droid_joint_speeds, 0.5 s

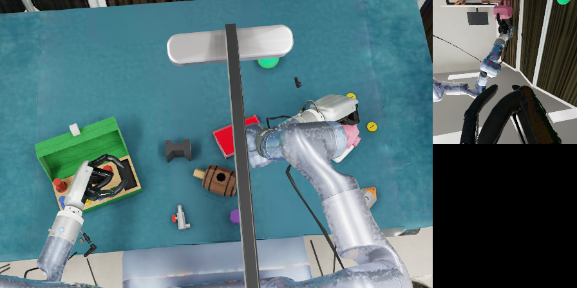R joints 99 -95 -7 -67 73 82 -68, 414 -314 103, -15 -21 -97, 78 -62 1, 60, tips -12 87 128, -24 136 147, -25 78 85, -39 80 71, -56 81 63. L joints -18 -76 2 -100 85 73 -41, 323 200 175, 20 -96 18, 98 20 0, 21, tips 30 94 118, 54 116 139, 40 78 77, 54 79 64, 69 81 54. Camera -60 29 1331, 35 -3 -94, -9 -100 0

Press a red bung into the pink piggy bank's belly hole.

[-0.01, -0.02, -0.01, 0.03, 0.00, -0.01, 0.00, 0.86, 0.000, 0.000, 0.000, 0.000, 0.000, 0.000, 0.000, 0.000, 0.000, 0.000, 0.000, 0.000, 0.000, 0.000, 0.000, 0.00, 0.00, 0.00, 0.00, 0.00, 0.00, 0.00, 0.73, 0.000, 0.000, 0.000, 0.000, 0.000, 0.000, 0.000, 0.000, 0.000, 0.000, 0.000, 0.000, 0.000, 0.000, 0.000]
